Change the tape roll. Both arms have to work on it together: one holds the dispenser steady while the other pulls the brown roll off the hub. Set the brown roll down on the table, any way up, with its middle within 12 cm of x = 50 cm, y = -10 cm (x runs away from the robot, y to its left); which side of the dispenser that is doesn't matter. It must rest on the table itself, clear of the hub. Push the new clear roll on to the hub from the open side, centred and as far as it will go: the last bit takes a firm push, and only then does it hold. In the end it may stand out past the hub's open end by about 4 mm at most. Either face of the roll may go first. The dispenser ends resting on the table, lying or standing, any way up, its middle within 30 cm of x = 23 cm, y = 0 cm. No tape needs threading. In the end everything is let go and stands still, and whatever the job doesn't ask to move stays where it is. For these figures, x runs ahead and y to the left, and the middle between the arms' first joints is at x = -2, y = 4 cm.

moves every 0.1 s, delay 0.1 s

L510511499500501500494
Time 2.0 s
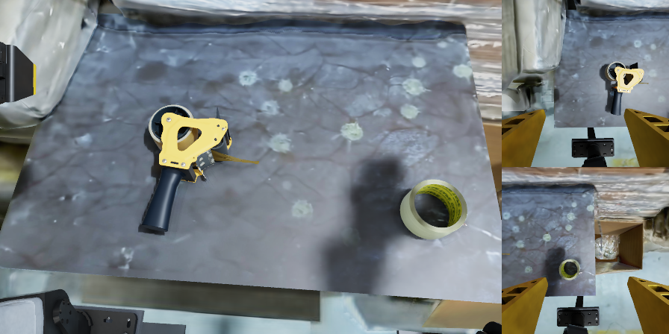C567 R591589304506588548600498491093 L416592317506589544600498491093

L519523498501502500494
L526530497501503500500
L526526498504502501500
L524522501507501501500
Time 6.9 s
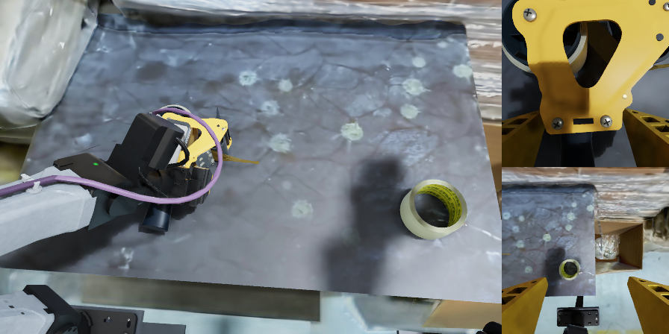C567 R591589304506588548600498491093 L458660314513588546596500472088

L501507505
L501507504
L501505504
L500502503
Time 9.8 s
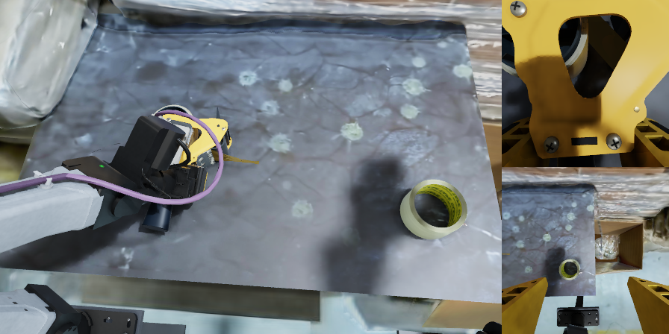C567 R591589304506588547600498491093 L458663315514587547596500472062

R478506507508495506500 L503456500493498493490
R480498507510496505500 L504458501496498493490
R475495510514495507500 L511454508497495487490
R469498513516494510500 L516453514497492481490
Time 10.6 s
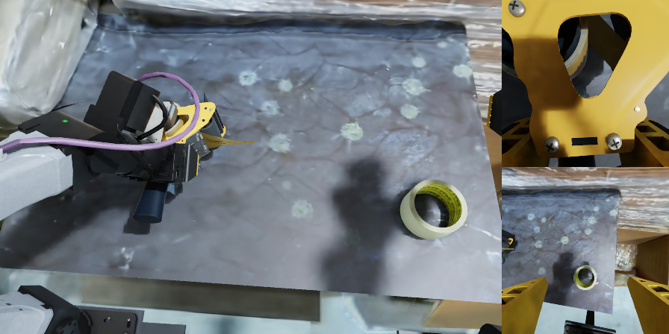C567 R577599307489581557599511504093 L458650315526592529596478485062

R459495520520491515500 L528454517492490472490
R459494520519491516500 L528455518491491472490
R459493520519490516500 L528455517490492471490
R459491521519490517500 L529453517490492471490
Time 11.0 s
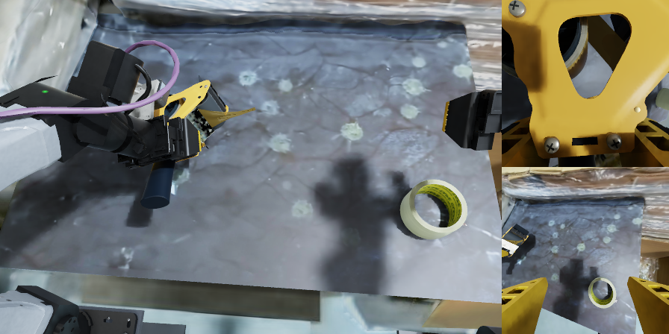C567 R565604310474572564596522514093 L463643318542588522590457501062

R459491520519489517500 L529451516490493470490
R458489519519489517500 L530450515490494470490
R458488518519488517500 L530449515489495470490
R458486518519487517500 L529448515489495470490
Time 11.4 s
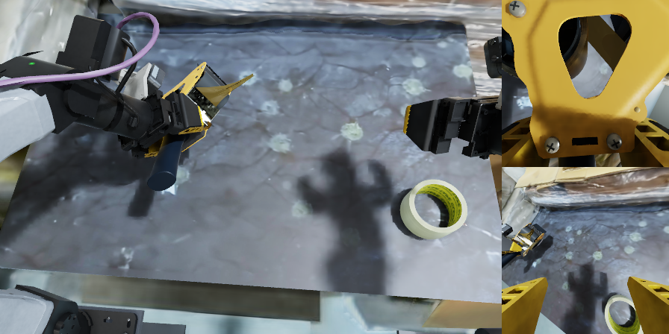C567 R554610314458561568591533526093 L467636321558580515578440518062

R458486518519487517500 L529447514488496470490
R457488518518487517500 L528446513488496469490
R457491518516486517500 L529444513488497469490
R457492517515486517500 L528443512487498469490
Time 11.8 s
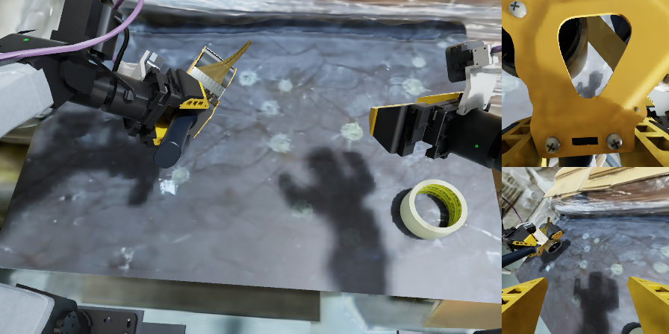C567 R544612318445548568583540539093 L472630324570570510564431532062

R457490517516486517500 L528441513487499469490
R457489515516485517500 L528440513487499468490
R456488515516486517500 L527439513487500468490
R457487515516487517500 L526437513488501468490
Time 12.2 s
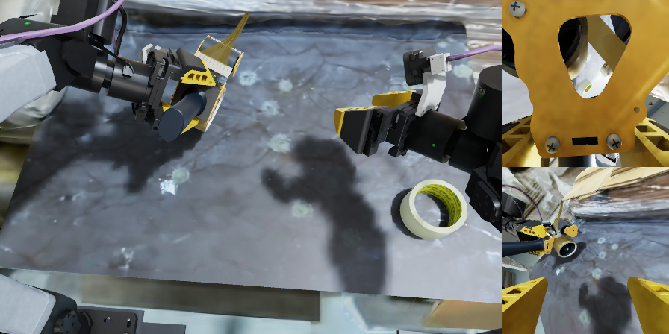C567 R532617322431535564572547551093 L477622327583556505546427550062

R458485514516489515500 L525436514490502469490
R464484512515491513500 L522437513492503471490
R470482510514493511500 L520439511495504473490
R480480507512495509500 L516446507500505478490
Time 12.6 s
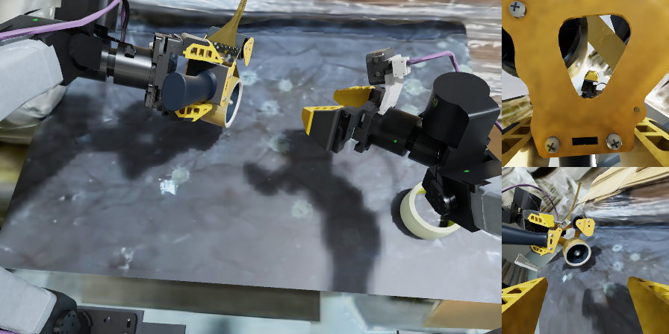C567 R519621327421521558560551562093 L483615331593537501527431567062

R483480507510496508500 L514449505502506481490
R484481507509496507500 L512454502502506483490
R482485507508496506500 L512457501502506483490
R483485507508496506500 L511459500503507484490
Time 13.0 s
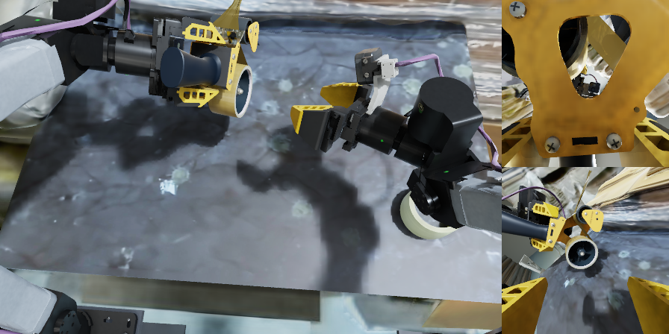C567 R515622328419515557556550566093 L485609334596527502517434573062

R485483508508496506500 L510463498503507486490
R486482508508497506500 L510465496503508487490
R486483508507497506500 L510467496503508487490
R485484506507497505500 L509469495503508488490
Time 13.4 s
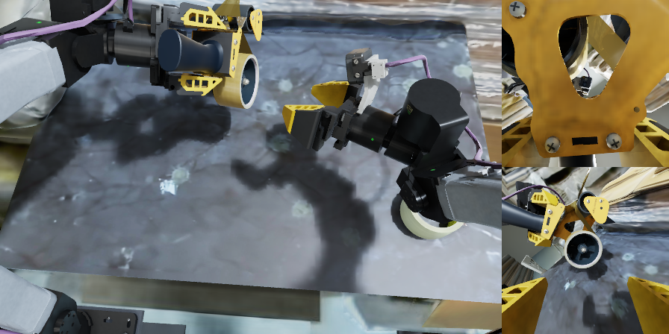C567 R512622329418512556553550568093 L486605336598521502512435575062

R488484506506497504500 L508472495505507489490
R492484505506498504500 L507473494506507491490
R494484505505498504500 L506474493508507492490
R494486504505498503500 L505474493509508493490
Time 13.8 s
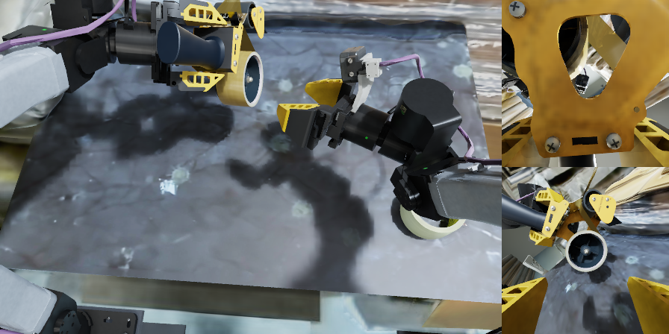C567 R510622330417509554551550570093 L487604337599517502509439578062

R494487504504498503500 L505475492509508493490
R494487504504498503500 L505475492509508493490
R495489502503499503500 L505477494509507494490
R496493500 L504480495508505496490
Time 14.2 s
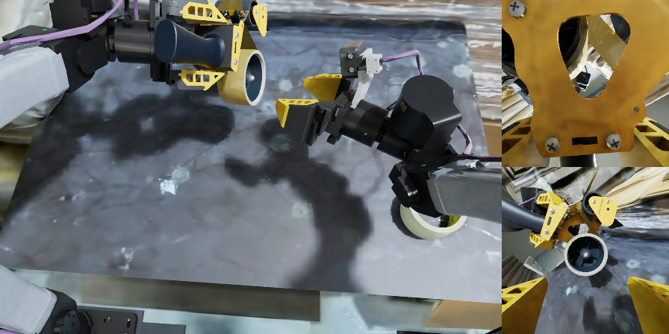C567 R509619331416506554550549571093 L487602336599514499509437577062

R498497499 L504484497506503497490
L503487499505501498490
L501491500504500499490
L500494501
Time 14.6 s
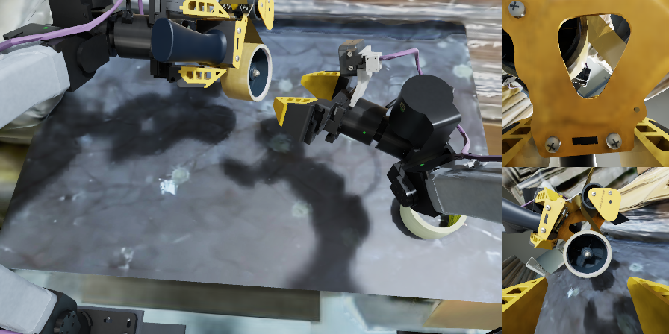C567 R509618331416505554549549572093 L488599335599511496510434574062

L499496501
L499498500
hold
hold
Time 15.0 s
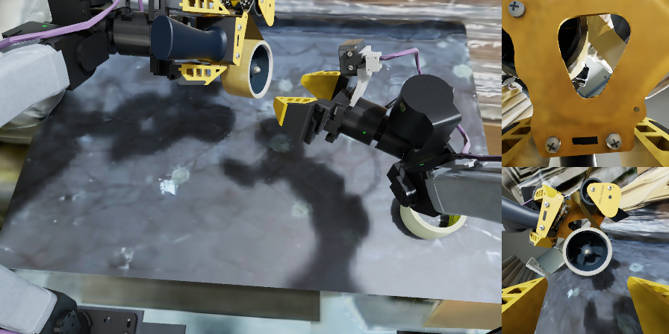C567 R509618331416505554549549572093 L488598335599510496510432573062

R491508502499499501500
R481515504499499502500
R472520505498499503500
R470518506498500504500
R472508511500502504500
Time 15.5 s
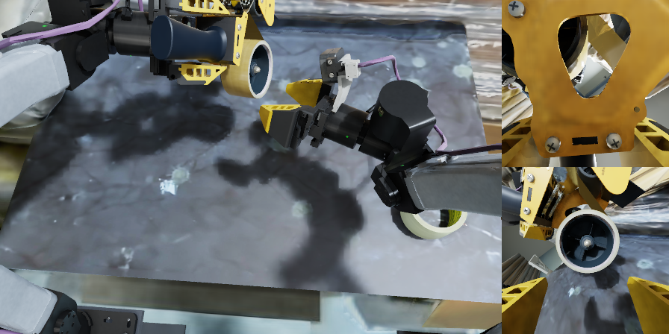C567 R501625331413506550545552573093 L488598335599510496510432573062

R474502517502504503500
R483497514502504502500
R492496512502504502500 L500502501
R499496510501504501500 L500503501
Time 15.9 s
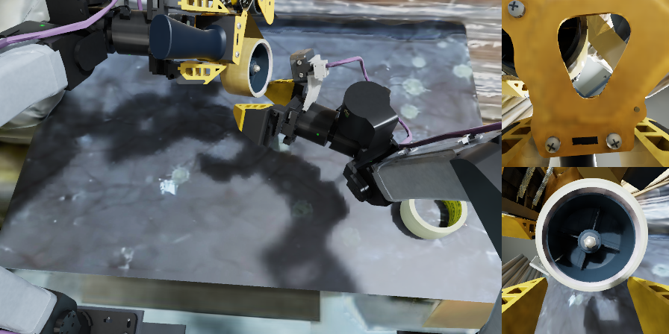C567 R493626334413503549543552574093 L488597335599510496510432572062

R501495511500504500500 L500503501
R501493511500504500500 L500502501
R503491513499504499500
R504489515497504499500
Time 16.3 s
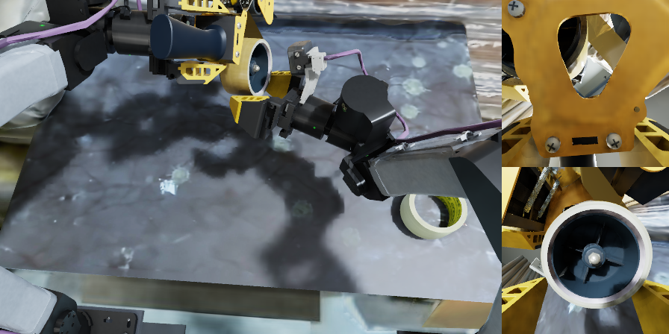C567 R491623336413500549542551575093 L488597335599510497509432573062

R505486516497503498500
R506482516498503499500
R507485511498503499500
R507489506498502499500
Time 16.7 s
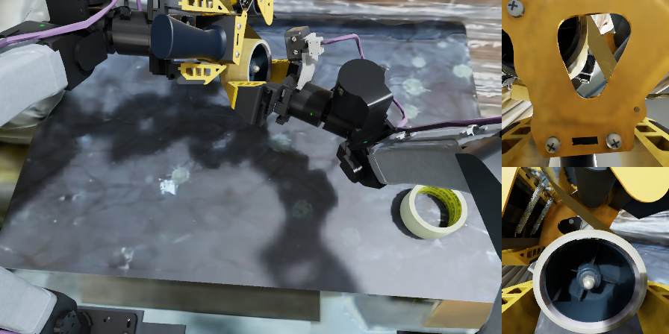C567 R491621340413501550543552574093 L488597335599510497510432573062

R506491502
R506489501
R506487501
R506487501
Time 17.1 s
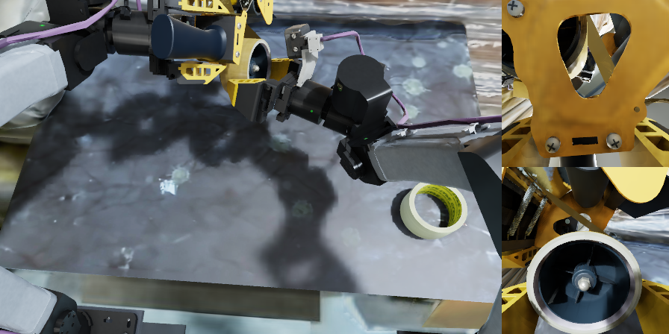C567 R491621341414503550544553573093 L488597335599511497509432573062

R506488501
R504492501
R501498500
hold
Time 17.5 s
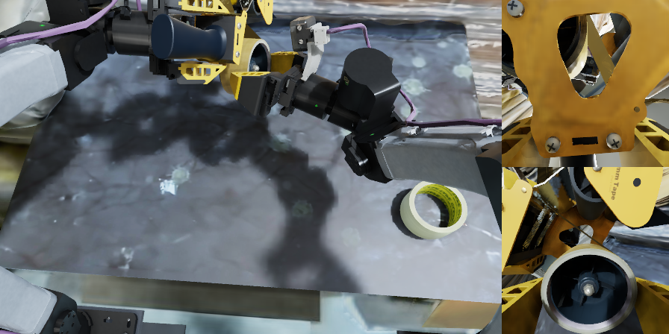C567 R493618341414502551545552573093 L488597335599511497509432573062

hold
hold
hold
R500500500500500500495
R500500500500500500495
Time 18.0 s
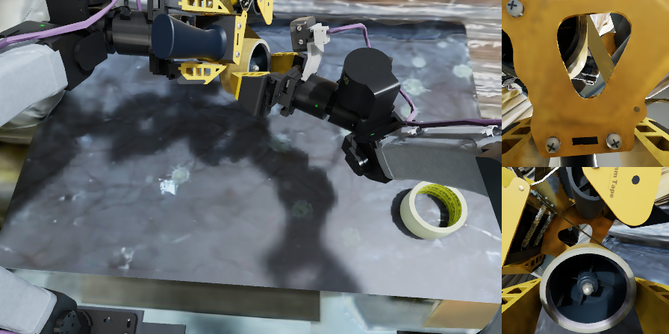C567 R493618341414503551545552572092 L488597335599511497509432573062

R499500500500500500495
R500500500500500500495
R500500500501500500495
R499500500501500500495
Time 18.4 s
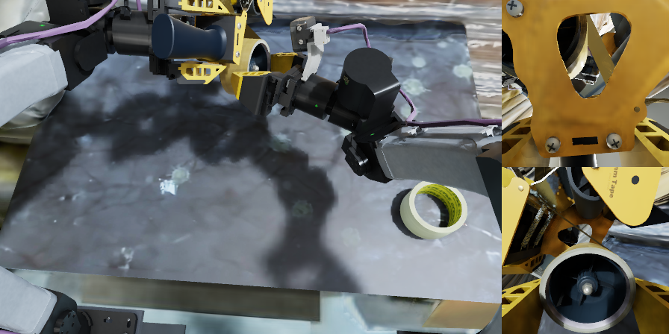C567 R493618341414503551545553572088 L488597335599511497509432573062

R499500500501500500507
R501499498
R503498497500501499500
R504496496
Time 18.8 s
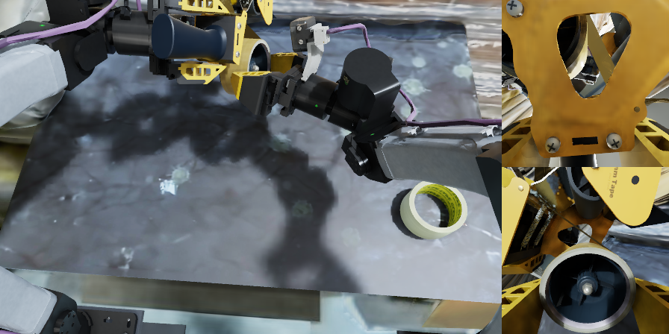C567 R493618341414503551545553572088 L488597335599511497509432573062

R506495495500502498500
R507495494500502498500
R509494494501502498500
R510494495502502498500 L500502502
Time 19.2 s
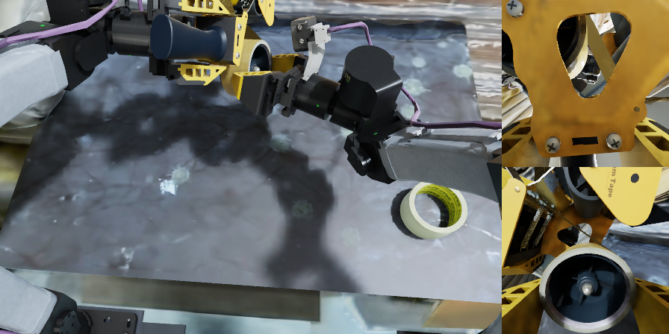C567 R493617340414506551546554571088 L488597334599510495510432573062

R511493495503502498500 L500502503
R511493496503502498500 L499502503
R512493496504501499500 L499502503
R513494496504501500500 L499502504
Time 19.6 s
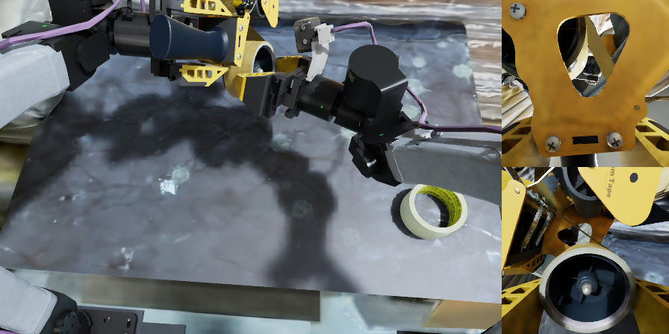C567 R495617339415508552548554569088 L489597333599510494511432573061

R514494496505501500500 L498502504
R516494497505501501500 L498502504
R517494497505500501500 L497502505
R515494497505500501500 L497501504
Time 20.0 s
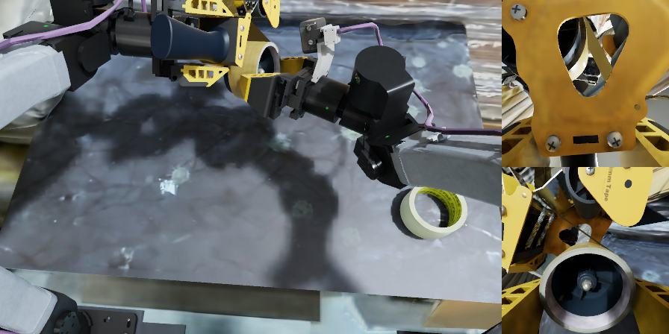C567 R496617339415508553548554569088 L489597333599510494511432573061

R511495494504499501500
R510496492504499501500 L502499495
R509496492504498501500 L503499495
R510496492504498501500 L502499495
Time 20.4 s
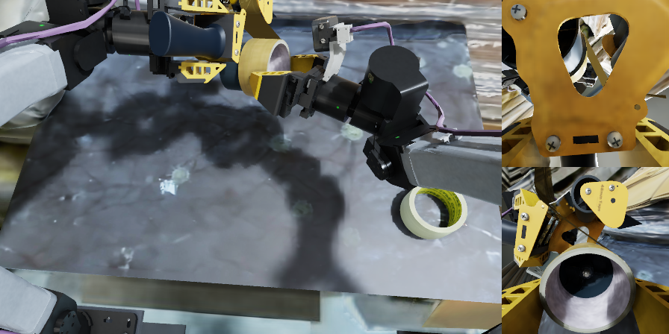C567 R500616339416507554549554569088 L488598336599511498509432573061

R510496492503498501500 L502499496
R510496492503499501500 L501499496
R510496492503499501500 L501499496
R510496492503498501500 L501499497
